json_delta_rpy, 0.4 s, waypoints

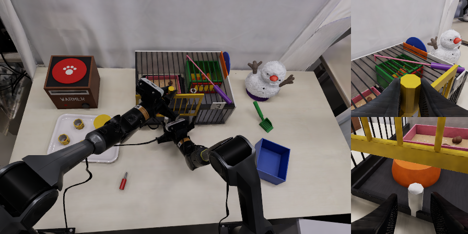R 435 -68 41, 84 39 -37, 43 -91 0, 36. L 431 -60 267, 73 -65 -20, -66 -75 0, 18. Camera 3 3 867, 48 -11 -87, -3 -99 10

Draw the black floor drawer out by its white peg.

{"right": {"position": {"x": 17.4, "y": 5.1, "z": -4.6}, "rotation": {"roll": -0.5, "pitch": -0.1, "yaw": -0.1}}, "left": {"position": {"x": 1.0, "y": 1.0, "z": 11.5}, "rotation": {"roll": -1.0, "pitch": -1.0, "yaw": 0.1}, "grip": 0.05}}
